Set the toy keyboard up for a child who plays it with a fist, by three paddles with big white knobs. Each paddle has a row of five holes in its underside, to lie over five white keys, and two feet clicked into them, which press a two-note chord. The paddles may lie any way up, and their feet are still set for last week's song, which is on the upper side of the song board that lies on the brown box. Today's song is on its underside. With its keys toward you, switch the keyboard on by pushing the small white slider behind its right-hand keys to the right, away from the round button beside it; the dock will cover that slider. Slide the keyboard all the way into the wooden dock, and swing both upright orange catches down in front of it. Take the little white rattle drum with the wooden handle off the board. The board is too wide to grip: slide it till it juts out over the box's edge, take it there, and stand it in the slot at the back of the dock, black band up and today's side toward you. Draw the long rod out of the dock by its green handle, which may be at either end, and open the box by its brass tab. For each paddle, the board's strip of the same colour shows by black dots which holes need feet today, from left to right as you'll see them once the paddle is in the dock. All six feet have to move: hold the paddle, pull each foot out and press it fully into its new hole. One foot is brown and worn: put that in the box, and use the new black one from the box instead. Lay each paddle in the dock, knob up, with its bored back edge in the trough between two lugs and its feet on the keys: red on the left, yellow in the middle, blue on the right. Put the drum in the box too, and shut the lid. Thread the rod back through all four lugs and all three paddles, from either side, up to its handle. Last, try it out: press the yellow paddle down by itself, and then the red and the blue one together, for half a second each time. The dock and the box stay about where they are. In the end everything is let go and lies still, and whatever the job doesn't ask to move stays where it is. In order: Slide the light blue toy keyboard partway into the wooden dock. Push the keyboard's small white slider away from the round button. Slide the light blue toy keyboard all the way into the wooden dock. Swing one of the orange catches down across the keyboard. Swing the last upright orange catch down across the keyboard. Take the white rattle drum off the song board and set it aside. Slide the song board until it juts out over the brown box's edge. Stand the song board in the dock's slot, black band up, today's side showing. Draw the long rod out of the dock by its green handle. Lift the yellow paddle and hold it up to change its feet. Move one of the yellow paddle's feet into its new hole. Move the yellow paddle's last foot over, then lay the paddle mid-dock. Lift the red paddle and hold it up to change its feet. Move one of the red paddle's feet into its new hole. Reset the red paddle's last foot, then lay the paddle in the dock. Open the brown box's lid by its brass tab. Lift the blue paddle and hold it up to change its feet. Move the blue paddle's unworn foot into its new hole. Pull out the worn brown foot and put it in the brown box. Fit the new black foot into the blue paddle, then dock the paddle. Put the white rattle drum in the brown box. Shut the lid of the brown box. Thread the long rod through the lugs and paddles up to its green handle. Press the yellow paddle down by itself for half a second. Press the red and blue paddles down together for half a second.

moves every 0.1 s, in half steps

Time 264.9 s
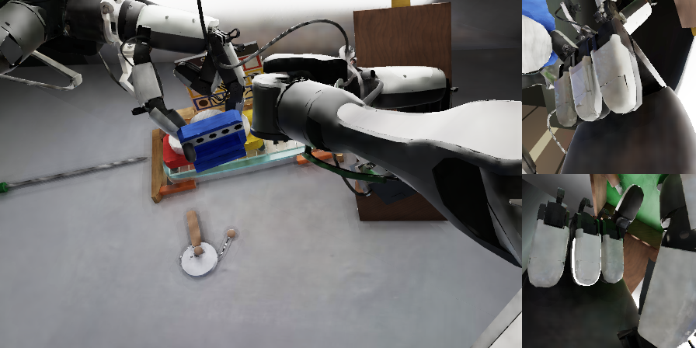C551 R507664375479597516423494436021 L454629369529520406595507531042

R496522499
R496520501
R498518500
R500512500
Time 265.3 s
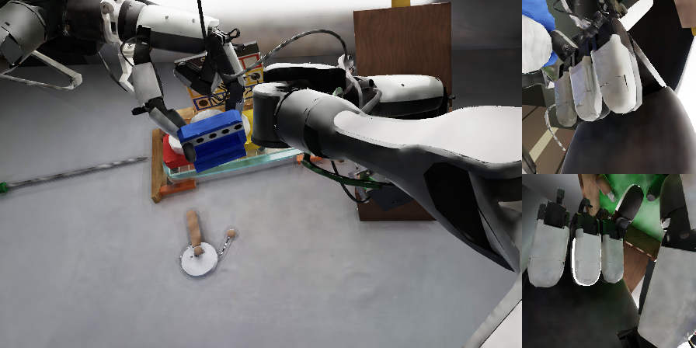C551 R506667375479597515424494436021 L454629369529520406595507531042

R500512500
R500512500
R500510500500498500477
R500506500500498500477
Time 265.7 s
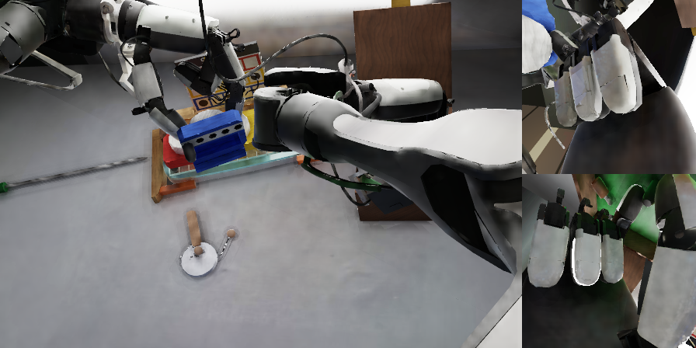C551 R506668375479596515424493436012 L454629369529520406595507531042

R500504500500500500488
R500502498500500500494
R502502498500500500494
R502502500500500500494
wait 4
R502486500
R504470499
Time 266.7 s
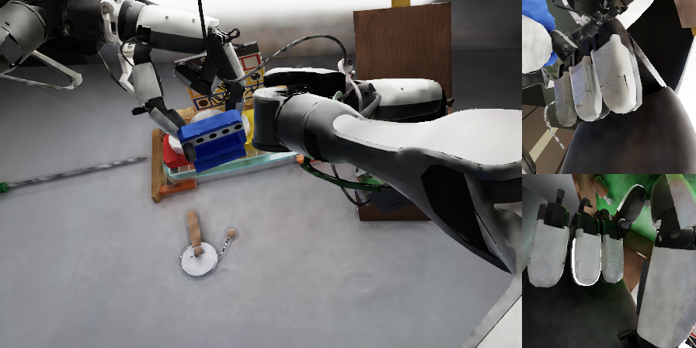C551 R506668375479596515424494435010 L454629369529520406595507531042

R500444500 L498498511506490489490
R498422500 L497496521512480478490
R498444502 L491498516508484485490
R490462502505506515494 L483502517506484487490
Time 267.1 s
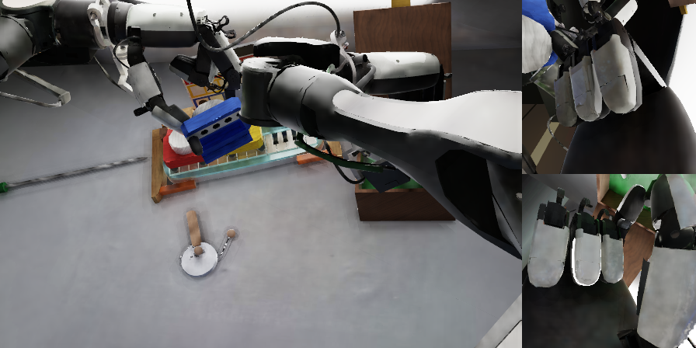C551 R505658375478596516424494435010 L455628372538521410592495538042

R483468497507510527494 L490500522512480478490
R478464500510512533494 L494498525511476472490
R480464501512512534494 L490500524510474474490
R477468498510512537494 L488502524510476476490
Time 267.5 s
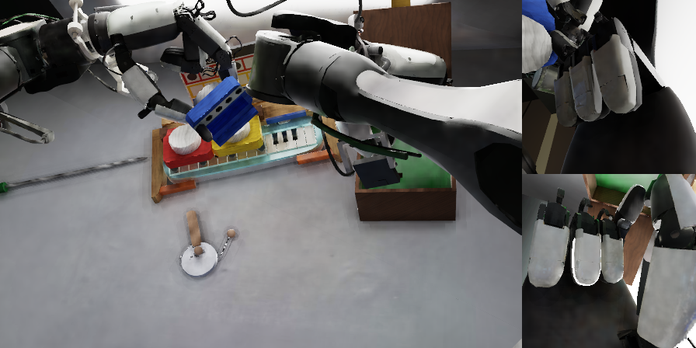C551 R500653374458587524422479441010 L455627377557521421581470551042

R477468496510512537494 L490500522512478474490
R477468498510512537494 L493500521511478472490
R479468497510512535494 L499502516509480472490
R479470497512512534494 L499504518509480472490
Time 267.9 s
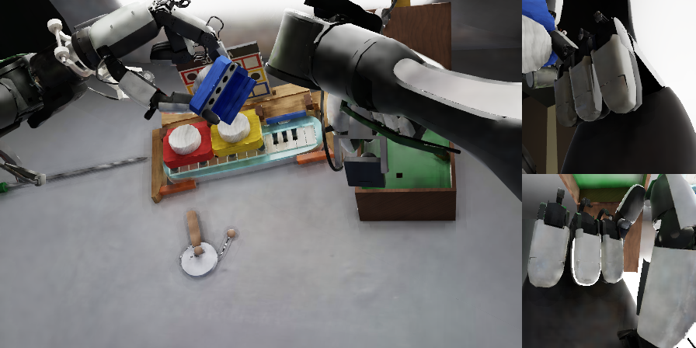C551 R494648374441572535424464446010 L454625383573515434564450558042

R477468496512512536494 L496504523512478474490
R477468494510510537494 L498506511506488485490
R477468496510510535494 L501508496
R477470498510512535494 L503504495
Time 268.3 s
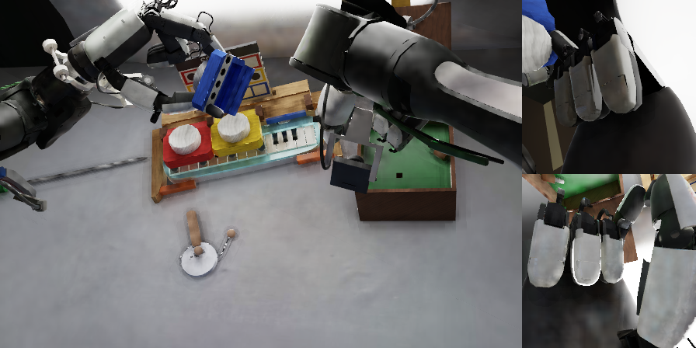C551 R489643373428553545430450449010 L453626385579511440554442561042

R475472496510512537494
R475472496512510536494
R477472496512510534494
R479474493510510535494
